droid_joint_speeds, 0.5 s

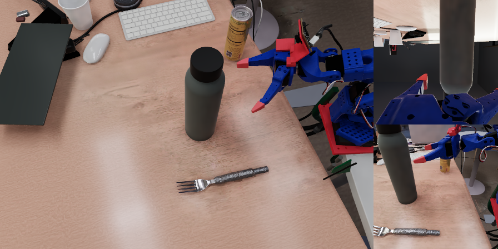R joints 5 -36 60 -11 94, 261 -19 179, 97 -7 -22, 8 100 1, 90. Camera 350 320 605, 3 -45 -89, -100 -7 0

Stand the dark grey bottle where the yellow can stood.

[-0.02, 0.03, -0.04, 0.01, 0.01, 0.21]
